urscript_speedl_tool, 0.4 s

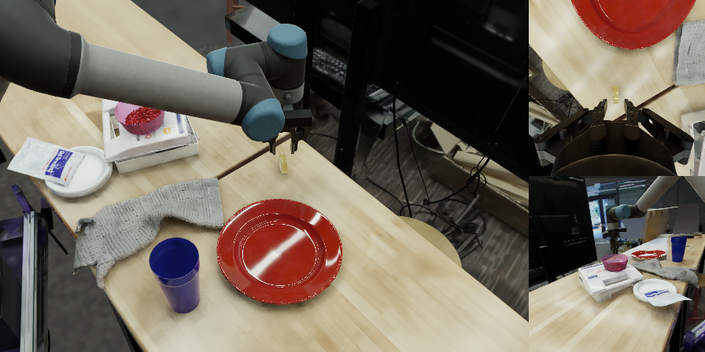R 43 850 859, 0 100 0, -100 0 -9, 36. Camera 924, 0 74 67, 100 0 0

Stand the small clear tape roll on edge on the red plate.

speedl(in_tool([0.001, 0.000, 0.029, 0.00, 0.00, 0.00]), a=5)
rq_move(146)
